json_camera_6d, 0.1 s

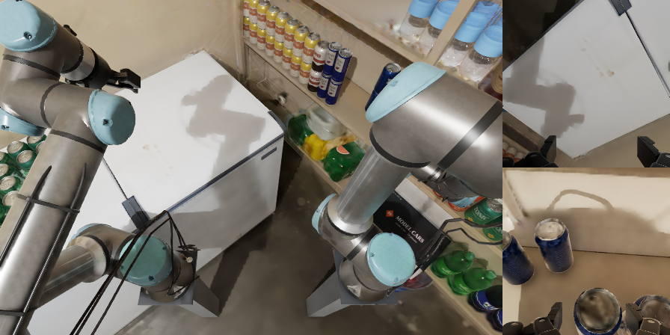R 616 -87 1012, 45 10 89, 67 63 -40, 71. L -337 -198 728, 0 3 100, -100 2 0, 87. Camera 977, -2 -52 -85
{"right": {"position": [0.616, -0.087, 1.012], "rotation": [0.595, -0.774, -0.217, 0.667, 0.626, -0.404], "gripper": 0.071}, "left": {"position": [-0.337, -0.198, 0.728], "rotation": [0.017, 0.999, -0.034, -1.000, 0.018, 0.004], "gripper": 0.087}}

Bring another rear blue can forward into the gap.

{"right": {"position": [0.654, -0.162, 1.058], "rotation": [0.441, -0.857, -0.267, 0.794, 0.511, -0.328], "gripper": 0.070}, "left": {"position": [-0.337, -0.198, 0.728], "rotation": [0.018, 0.999, -0.034, -1.000, 0.018, 0.004], "gripper": 0.087}}
